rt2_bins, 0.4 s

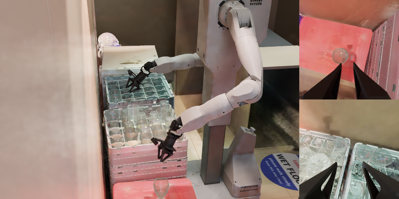R 568 -236 265, 74 13 -67, 22 -98 5, 68. L 482 451 139, 47 14 -87, 17 -98 -6, 30. Base. Camera 853 2130 1381, -16 -88 -45, -98 18 0

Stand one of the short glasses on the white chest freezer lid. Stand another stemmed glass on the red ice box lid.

0 119 145 125 134 133 145 93 125 90 150 128 129 105 163 128 128 128
